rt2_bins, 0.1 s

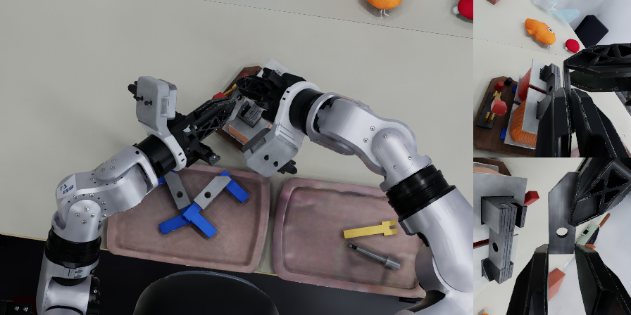R 371 8 143, 39 68 -63, 9 65 76, 20. L 346 33 140, 74 -63 -22, -39 -67 63, 5. Camera 84 -18 916, 24 3 -97, 14 -99 0

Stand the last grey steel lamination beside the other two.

0 128 129 128 128 128 129 146 127 127 127 128 129 127 255
